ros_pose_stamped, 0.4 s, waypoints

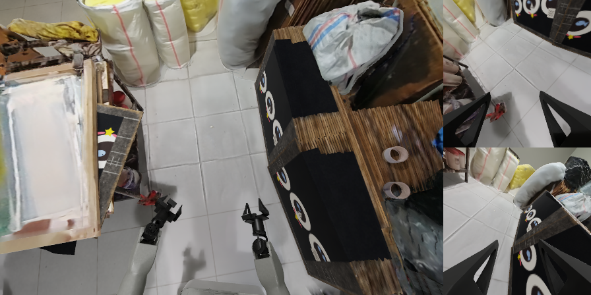R 659 -117 535, 94 19 -28, 32 -78 54, 73. L 634 295 527, 70 -23 -67, -49 -85 -21, 87. Base. Camera 553 4 1716, 32 5 -95, 8 -100 -3
right_pose: {position: {x: 0.6587, y: -0.1175, z: 0.5353}, orientation: {x: 0.737, y: 0.310, z: 0.589, w: 0.120}}
right_gripper: {position: 0.0731}
left_pose: {position: {x: 0.6336, y: 0.2948, z: 0.5275}, orientation: {x: 0.872, y: -0.276, z: 0.405, w: 0.006}}
left_gripper: {position: 0.0871}
base: {forward: 0.0000, left: 0.0000, turn_left: 0.000}

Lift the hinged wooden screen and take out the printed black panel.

right_pose: {position: {x: 0.6974, y: -0.0170, z: 0.5961}, orientation: {x: 0.580, y: 0.464, z: 0.652, w: 0.152}}
right_gripper: {position: 0.0641}
left_pose: {position: {x: 0.6390, y: 0.3005, z: 0.6002}, orientation: {x: 0.830, y: -0.441, z: 0.340, w: -0.010}}
left_gripper: {position: 0.0843}
